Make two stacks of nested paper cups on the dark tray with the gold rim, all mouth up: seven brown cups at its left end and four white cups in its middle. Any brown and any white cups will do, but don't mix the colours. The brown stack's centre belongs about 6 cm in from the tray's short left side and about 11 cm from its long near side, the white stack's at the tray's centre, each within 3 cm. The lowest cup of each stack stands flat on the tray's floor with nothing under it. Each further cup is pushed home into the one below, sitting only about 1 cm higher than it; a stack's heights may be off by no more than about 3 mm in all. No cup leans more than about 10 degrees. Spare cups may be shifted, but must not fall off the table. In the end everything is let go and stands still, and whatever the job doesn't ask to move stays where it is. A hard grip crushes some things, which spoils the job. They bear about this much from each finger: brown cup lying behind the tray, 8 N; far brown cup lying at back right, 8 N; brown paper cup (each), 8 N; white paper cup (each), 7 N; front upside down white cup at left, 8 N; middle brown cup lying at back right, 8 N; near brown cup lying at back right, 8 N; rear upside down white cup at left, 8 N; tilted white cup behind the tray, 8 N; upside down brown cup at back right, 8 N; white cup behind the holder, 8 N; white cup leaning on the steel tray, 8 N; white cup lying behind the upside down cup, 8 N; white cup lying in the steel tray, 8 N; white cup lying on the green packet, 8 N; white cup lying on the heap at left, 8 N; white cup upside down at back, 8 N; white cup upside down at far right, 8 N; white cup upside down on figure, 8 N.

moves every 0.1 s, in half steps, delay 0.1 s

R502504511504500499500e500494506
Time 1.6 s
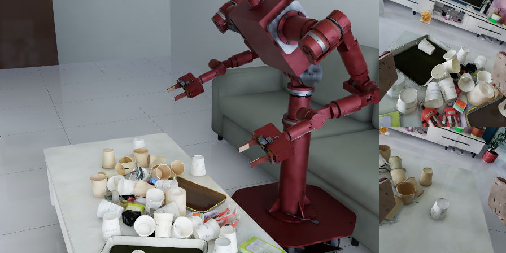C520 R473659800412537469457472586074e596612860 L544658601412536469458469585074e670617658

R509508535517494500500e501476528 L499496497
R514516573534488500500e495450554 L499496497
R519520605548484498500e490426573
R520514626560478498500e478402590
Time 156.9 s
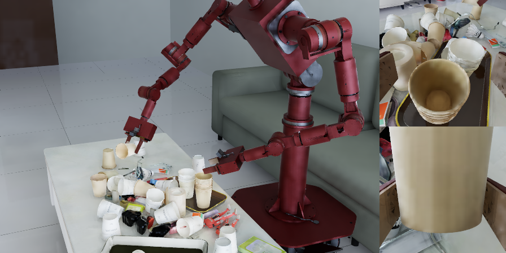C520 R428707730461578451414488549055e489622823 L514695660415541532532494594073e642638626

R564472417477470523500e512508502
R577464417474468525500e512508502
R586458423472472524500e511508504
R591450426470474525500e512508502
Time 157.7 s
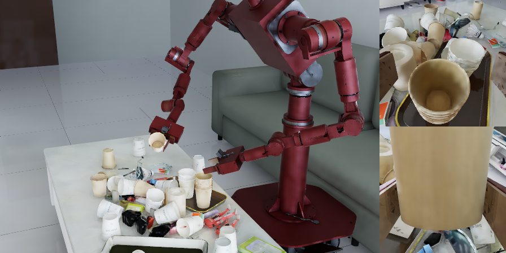C520 R463688699467535412408467521055e494625824 L514695660415541532532494594073e642638626

R578444484475488516500e509506503
R567452492477492511500e508506503
R554460498481494510500e506504500
R539470499487496506500e504502501
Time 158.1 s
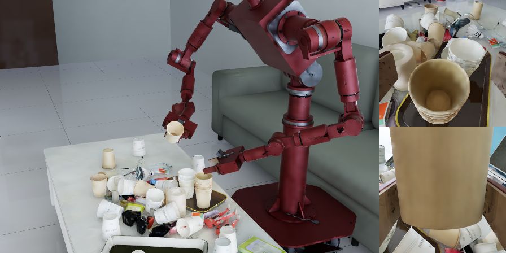C520 R479677696472515405410460520055e496626825 L514695660415541532532494594073e642638626

R522482499492498504500e503502499
R506494500e503502499
hold
hold
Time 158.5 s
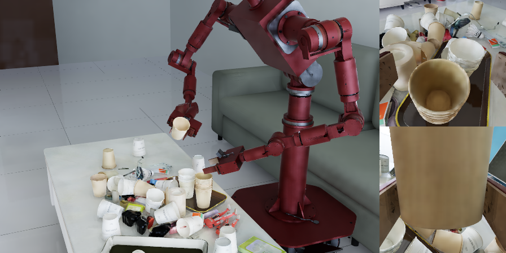C520 R483673696473510404411459521055e496627825 L514695660415541532532494594073e642638627

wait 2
L476462538519496507500e489506517
L426370609563490519500e463516550
L404298648594490528500e441520568
L427328612577494524500e452514557
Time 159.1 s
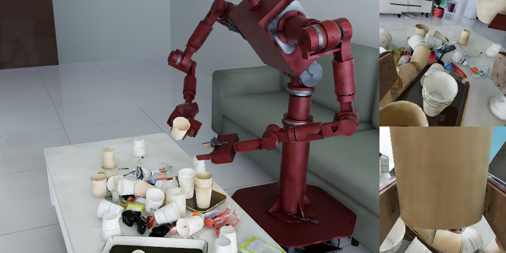C520 R483673696473510404411459521055e496627825 L504677674410523537529467590073e638639631

L470422547530498511500e477506528
L495484507506498502500
hold
hold
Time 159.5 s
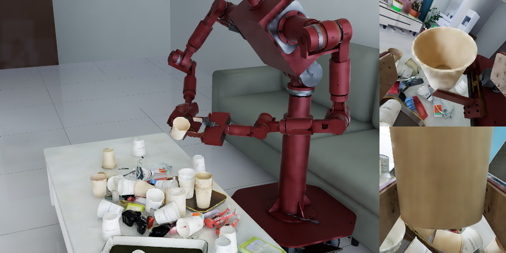C520 R483673696473510404411459521055e496627825 L497660685408506539531449581073e632641639

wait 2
L476500508497500501500e476506508
L431500526494498504500e435512532
L424494532496498505500e428510540
L460492517e461504520
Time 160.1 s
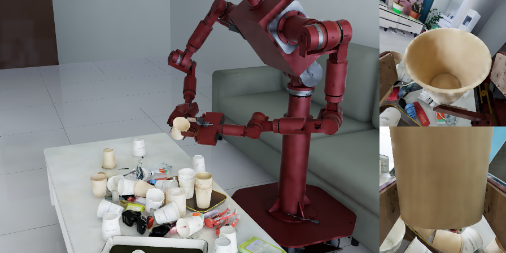C520 R483673696473510404411459521055e496627825 L489660688408505538531452582073e626642642

L490496505
hold
hold
hold
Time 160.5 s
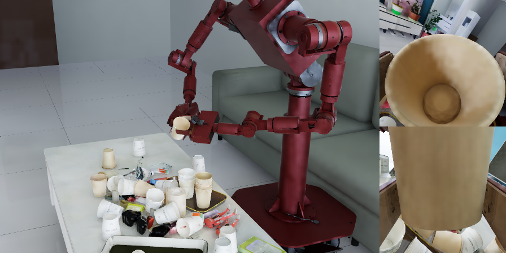C520 R483673696473510404411459521055e496627825 L486660690408505538531452582073e622643644

hold
L500500500500500500495
L500500500500500500495
L500500500500500500495
L501500498500500500495
L500500500500500500495
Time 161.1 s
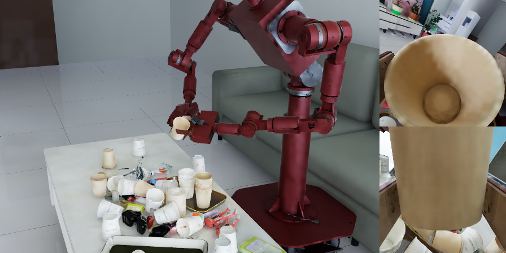C520 R483673696473510404411459521055e496627825 L486660690408505538531452582071e622643644

L500500500500500500509
hold
hold
hold
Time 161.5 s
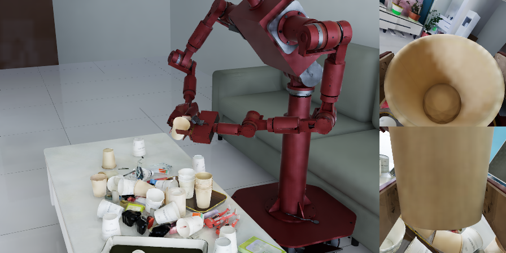C520 R483673696473510404411459521055e496627825 L486660690408505538531452582071e622643644

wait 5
R500500500500500500519
R500500500500500500519
R500500500500500500505
hold
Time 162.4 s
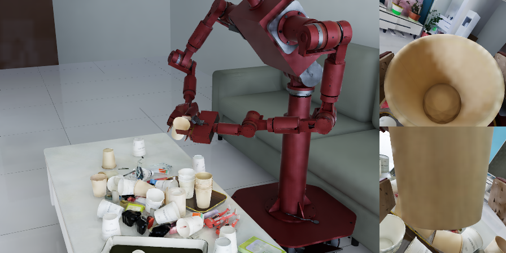C520 R483673696473510404411459521074e496626826 L486660690408505538531452582071e622643644

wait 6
R496510528e499496519
R484530603499502502500e493482566
R476542683e491460612
R483538724e495442632
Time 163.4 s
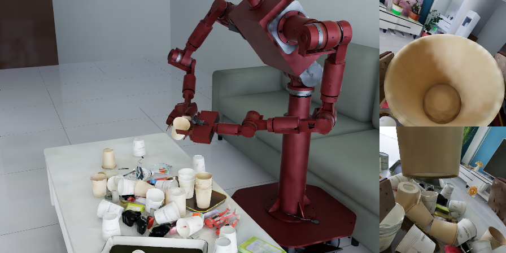C520 R481677711472508404411459522074e496624834 L486660690408505538531452582071e622643644

R498520706e498438616
R506506641503498499500e502454577
R503500556e501478532
R500500511
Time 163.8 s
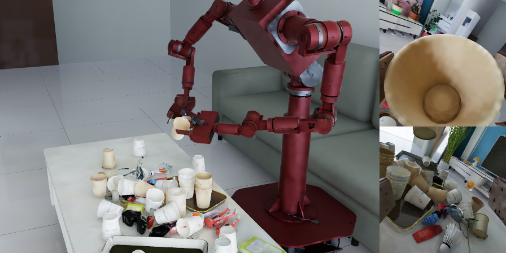C520 R481681746473510404411459521074e495614854 L486660690408505538531452582071e622643644

hold
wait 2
L506506494494500500500e508498501
L523526477475498493500e532494516
L547552447455494484500e562484535
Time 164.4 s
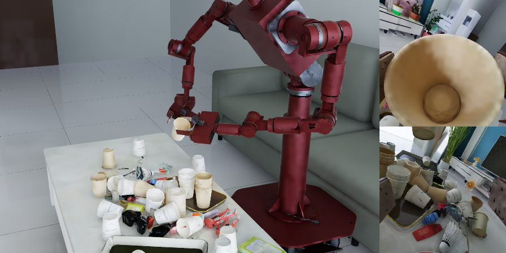C520 R481681747473510404411459521074e495613855 L487662688408508537530457585071e624642645

L572578413441490474500e579476546
L588588393440488466500e581468553
L591578397449490464500e565470543
L567550426466494477500e542478526
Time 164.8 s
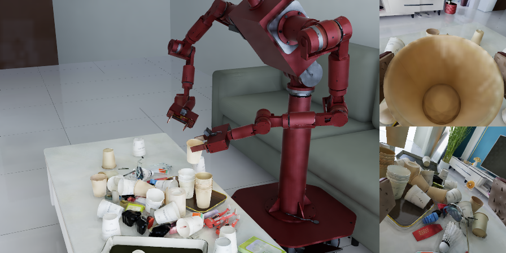C520 R481681747473510404411459521074e495613855 L503678669411539521519491598071e638638653

L527520473488498491500e516492510
L504504495
hold
hold
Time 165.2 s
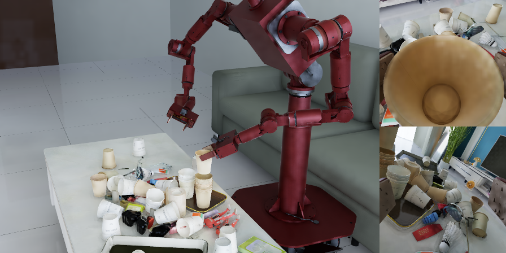C520 R481681747473510404411459521074e495613855 L509682662413548515517499599071e643635656

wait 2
L500506500
L500512500
L500512500
L500514500499500497500
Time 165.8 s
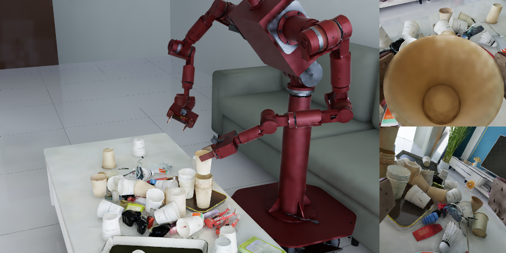C520 R481681747473510404411459521074e495613855 L509683662413547515517500599071e643635656

L500514500
L500512500e499504485
L500518500e498504482
L500522500
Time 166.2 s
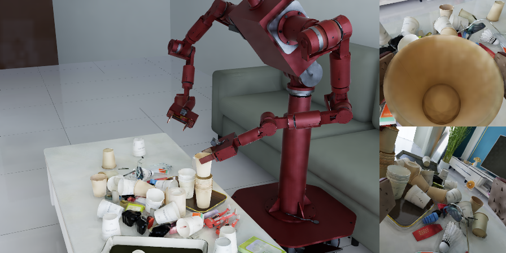C520 R481681747473510404411459521074e495613855 L509686662414548515517499599071e642636655

L500522500
L500522500
L500522500
L498522499
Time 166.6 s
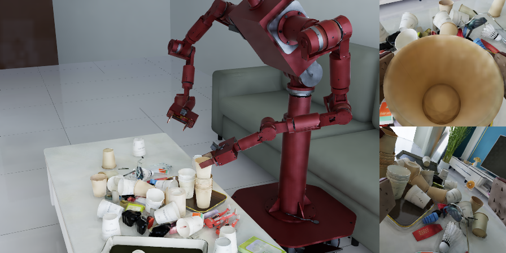C520 R481681747473510404411459521074e495613855 L509691662414548515517500599071e641636654

L498522499
L500522500
L500522500
L500520500
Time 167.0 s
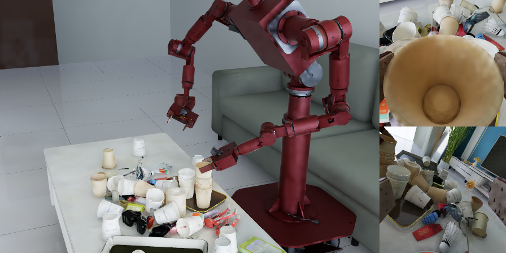C520 R481681747473510404411459521074e495613855 L509696662414549515517500599071e640637653

L500512500
L498508499
L498508499
L500504500500500500514
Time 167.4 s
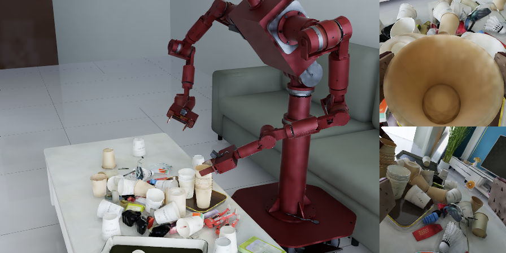C520 R481681747473510404411459521074e495613855 L509699662414549515517500599071e639637653

hold
hold
hold
hold
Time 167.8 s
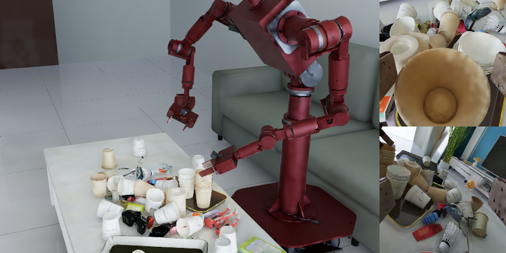C520 R481681747473510404411459521074e495613855 L509699662414549515517500599073e639638653

hold
L502498501
L504498499
L509492499
L509482499
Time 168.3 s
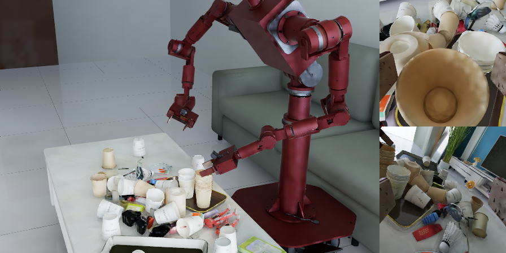C520 R481681747473510404411459521074e495613855 L509699662414549515517500599073e639637653

L511480498
L511478498
L513478498
L513478498e518494485
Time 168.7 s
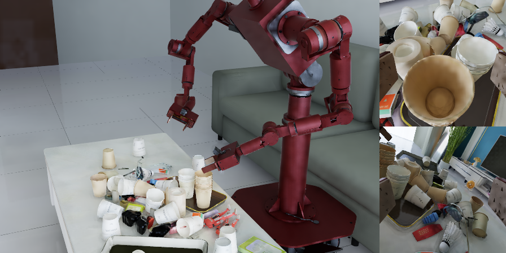C520 R481681747473510404411459521074e495613855 L511695661414548515517500599073e642636653

L507488498e511498487
hold
hold
hold
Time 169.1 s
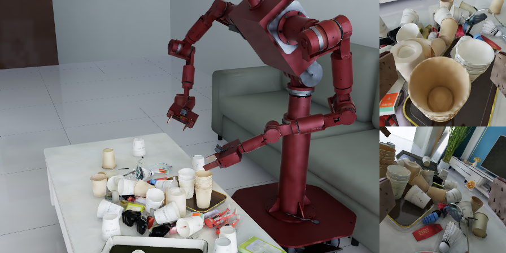C520 R481681747473510404411459521074e495613855 L513692661414549515517500599073e645635651

L515502478499498497500e512498485
L551504423496496492500e541488451
L586500374492496487500e571474415
L598486365493498485500e579462399
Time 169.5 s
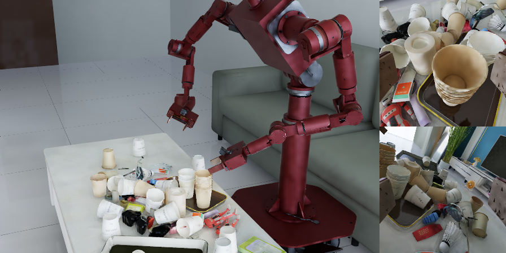C520 R481681747473510404411459521074e495613855 L520692650416552512515501599073e650634644

L586472391492502487500e570456406
L556474433495504492500e545466434
L522490476e518484473
L505498498
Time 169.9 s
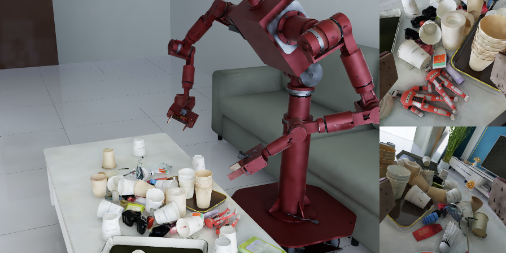C520 R481681747473510404411459521074e495613855 L535688630420559510516505599073e662627628

hold
hold
hold
hold
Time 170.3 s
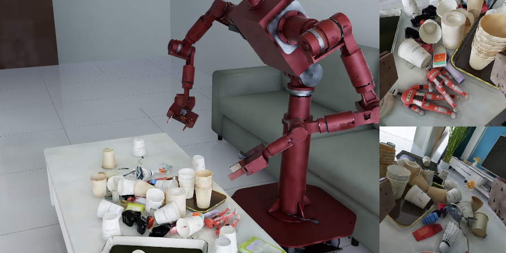C520 R481681747473510404411459521074e495613855 L535688630420559510516505599073e663626627

hold
hold
hold
hold
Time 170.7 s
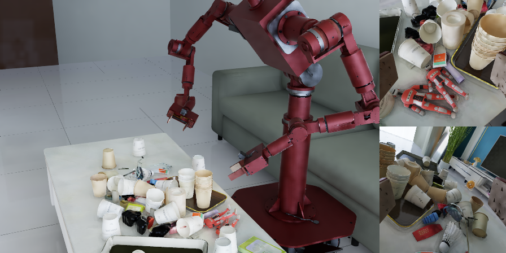C520 R481681747473510404411459521074e495613855 L535688630420559510516505599073e663626627

hold
hold
hold
hold
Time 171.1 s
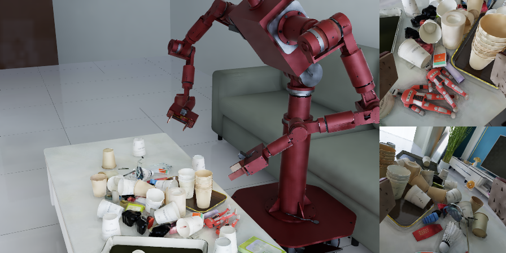C520 R481681747473510404411459521074e495613855 L535688630420559510516505599073e663626627

done
